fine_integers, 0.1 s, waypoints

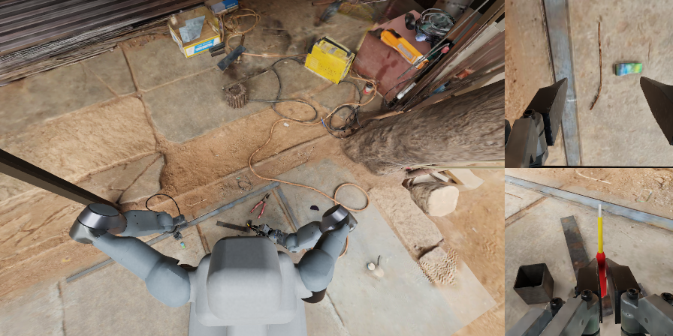R 278 -25 99, 40 80 -45, 88 -47 -5, 8. L 248 396 141, -1 0 -100, -92 -40 1, 59. Camera 39 -10 1528, 41 -2 -91, -3 -100 1
27769,-2479,9871,-19636,-11452,-11693,765,24808,39556,14087,26180,-17236,-139,5912

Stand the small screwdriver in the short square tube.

27766,-2279,9925,-19376,-11444,-12021,0,24828,39536,14063,26202,-17234,-29,5978
